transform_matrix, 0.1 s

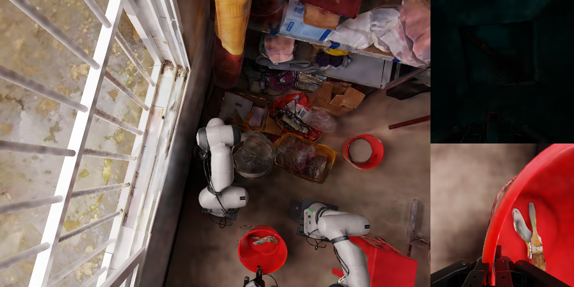R -433 -28 361, 48 -4 -88, 87 15 47, 5. L 326 484 225, -2 9 -100, -100 4 3, 14. Camera 138 382 2176, 9 3 -100, 22 -98 -1
right matrix: -0.116 0.871 0.478 -0.433 0.988 0.152 -0.037 -0.028 -0.105 0.468 -0.878 0.361; gripper: 0.005
left matrix: -0.042 -0.999 -0.023 0.326 -0.995 0.039 0.089 0.484 -0.088 0.027 -0.996 0.225; gripper: 0.014

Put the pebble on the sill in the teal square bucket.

right matrix: -0.108 0.865 0.490 -0.445 0.993 0.120 0.007 -0.013 -0.053 0.487 -0.872 0.322; gripper: 0.000
left matrix: -0.027 -1.000 0.006 0.324 -0.997 0.027 0.068 0.476 -0.068 -0.004 -0.998 0.174; gripper: 0.000
